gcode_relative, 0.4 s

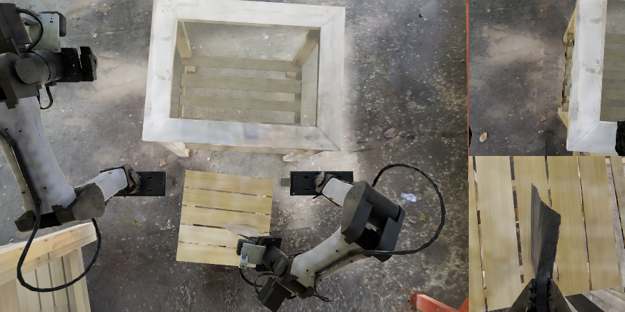R -176 -76 41, 28 44 -85, 95 -22 20, 8. L 276 352 315, 48 1 -88, 1 -100 0, 94. Camera 6 9 941, 9 -3 -100, 0 -100 3

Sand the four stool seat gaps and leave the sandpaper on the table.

T1 G91 G1 X-4.1 Y-0.1 Z-2.9 A0.0 B0.0 C0.0 S0.0
